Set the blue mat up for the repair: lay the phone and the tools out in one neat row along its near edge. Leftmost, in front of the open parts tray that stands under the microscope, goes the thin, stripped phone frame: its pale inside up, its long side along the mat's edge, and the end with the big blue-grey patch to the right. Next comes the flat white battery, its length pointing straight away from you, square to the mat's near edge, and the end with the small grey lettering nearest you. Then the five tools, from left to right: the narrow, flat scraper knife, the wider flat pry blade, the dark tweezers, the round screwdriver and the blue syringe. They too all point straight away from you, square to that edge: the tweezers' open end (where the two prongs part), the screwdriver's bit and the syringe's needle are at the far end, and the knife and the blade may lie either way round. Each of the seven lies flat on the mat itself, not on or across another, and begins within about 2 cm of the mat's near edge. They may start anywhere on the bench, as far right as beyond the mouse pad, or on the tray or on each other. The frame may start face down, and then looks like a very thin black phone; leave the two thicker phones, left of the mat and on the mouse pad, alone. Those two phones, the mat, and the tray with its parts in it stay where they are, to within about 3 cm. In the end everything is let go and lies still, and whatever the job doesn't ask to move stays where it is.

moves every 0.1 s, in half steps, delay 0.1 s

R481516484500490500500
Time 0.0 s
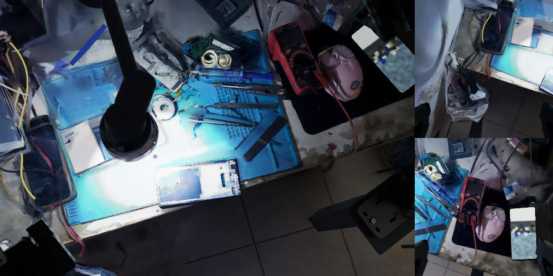C576 R566647339472588538581500558090 L442647248470589535581504559090

R461532467500480500500
R448544453502474501500
R443542449504472501500
R443538453507472503500
R444536458507474505500
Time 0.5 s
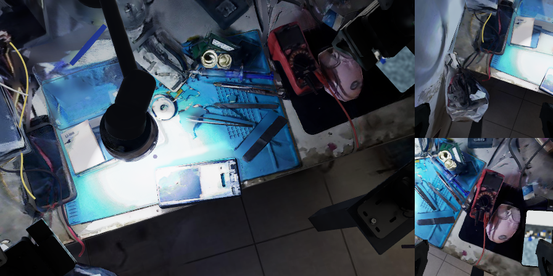C576 R557656330467589532570500572090 L442647248470589535581504559090

R444540458505474504500
R441538459505476504500
R441538459504476506500
R441538459504476506500
R442538457506476507500
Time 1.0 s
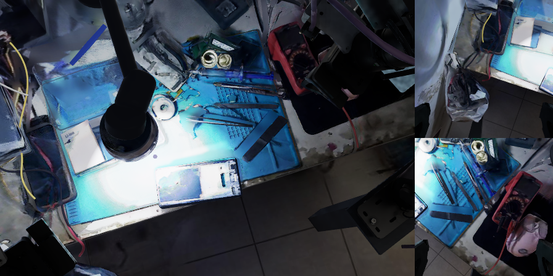C576 R545666320461589524553500585090 L442647248470589535581504559090

R440538456506476507500
R440536456506476507500
R439536458503476508500
R438538460503476508500
R437544459502474505500
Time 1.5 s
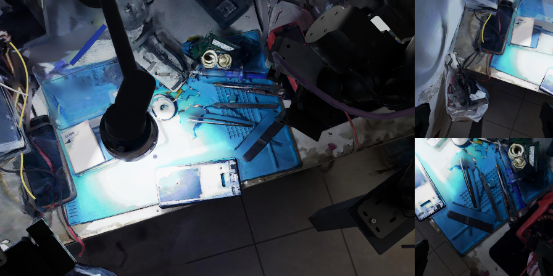C576 R534675310455588518535499594090 L442647248470589535581504559090

R435548457500474504500
R434546456502474505500
R434544454502472505500
R433544452502472505500
R435544452502470505500
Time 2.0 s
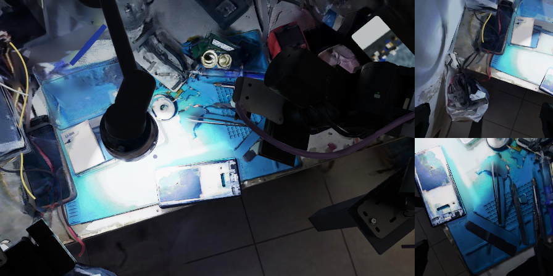C576 R523684301453588510519499598090 L442647248470589535581504559090

R436546450502470505500
R436546450501468507500
R435546448500468506500
R438542451500468506500
R443538453500470506500
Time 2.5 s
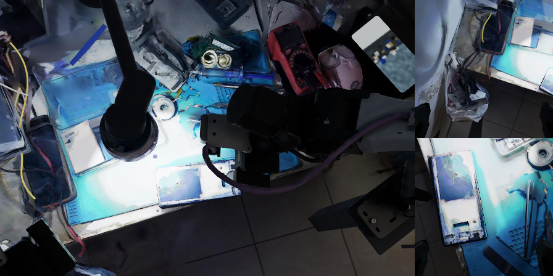C576 R512694292452588502500498600090 L442647248470589535581504559090

R451528461500474506500
R458518466500478506500
R462512472500482506500
R467506476500484506500
R471504482500488506500
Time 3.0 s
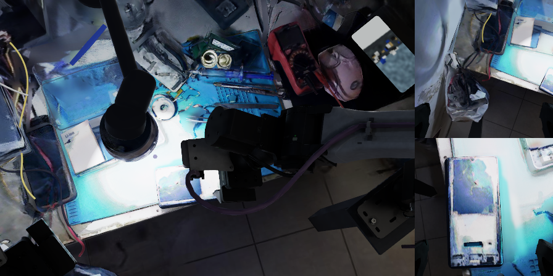C576 R505701285452588495487498599090 L442647248470589535581504559090

R475504488500492506500
R478506489498494506500
R482510491499494504500
R485514490499494504500
R489512491
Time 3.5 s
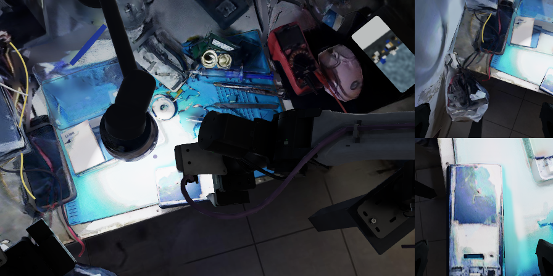C576 R502703285450587495485497599090 L442647248470589535581504559090

R493510491
R497508490
R500508489
R502510490
R502510490
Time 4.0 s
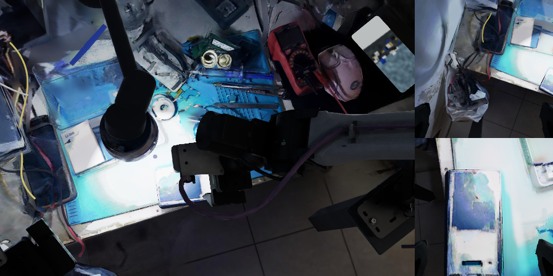C576 R501703285449586495485497599090 L442647248470589535581504559090

R504510491
R503506493
R502504494
R501502498
hold
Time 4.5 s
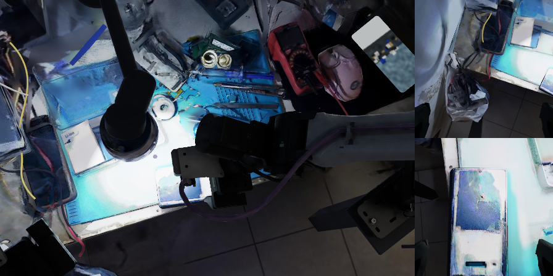C576 R501704283449586493483498599090 L442647248470589535581504559090

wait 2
R497520497
R492536493500502500500
R491544490
R489538491
R486516498500506504500
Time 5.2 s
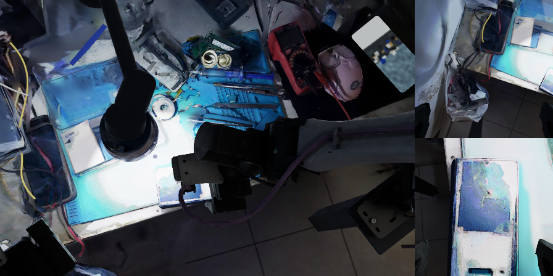C576 R501711281452587492481499598090 L442647248470589535581504559090

R481510503500508506500
R483508506500508504500
R487514506501508503500
R490516504502506501500
R490514504501506503500
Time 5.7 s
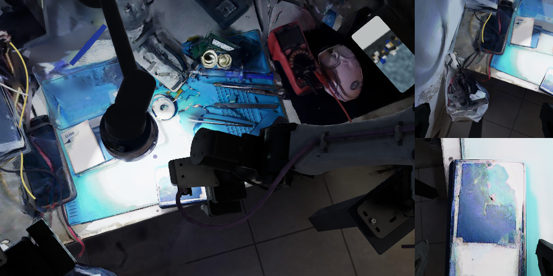C576 R499714280450586492482499598090 L442647248470589535581504559090

R487514506501506503500
R489510506501506503500
R491504505502506501500
R494500504502506501500
R496498505502506501500
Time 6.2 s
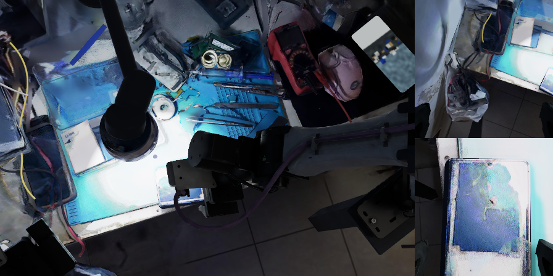C576 R498717280450586492482499598090 L442647248470589535581504559090

R495498507502506501500
R497498507502506501500
R498498506
R497498503
R497498503
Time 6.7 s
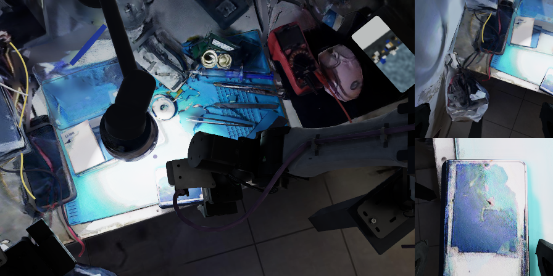C576 R498717281450586493484498599090 L442647248470589535581504559090

hold
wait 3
R498504499
R497510501
R497514501
R500514500
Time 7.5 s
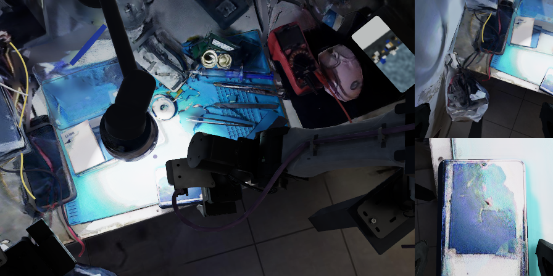C576 R497718281450586494484498599090 L442647248470589535581504559090

R500510500
R502506501
R504506500
R506506500
R507506499
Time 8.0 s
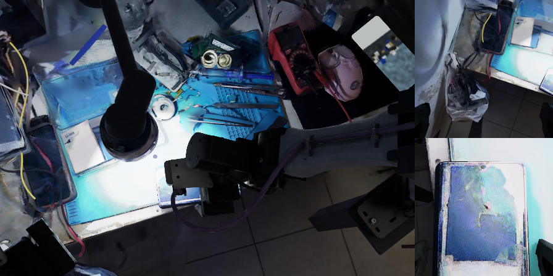C576 R496718281449586494484498599090 L442647248470589535581504559090

R507506499
R509506499
R506504500
R504502500
R504502500
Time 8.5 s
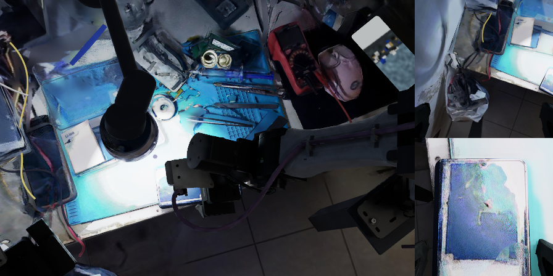C576 R497719281449586494484498599090 L442647248470589535581504559090

R504502500
hold
R504502500
R504502500
R504502500
R504502500
R504502500
hold
R504502500498500499492
R504502500498500499492
R504502500498500499484
R503502497499498497484
R505502498499498497484
R505502498499498497492
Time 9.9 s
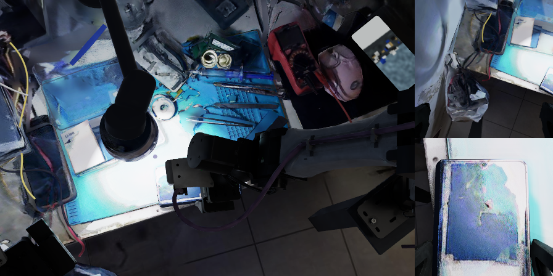C576 R497719282448586495485497599080 L442647248470589535581504559090

R503502497499498497492
R504486495499498497492
R504470495
R503452497
R501434498
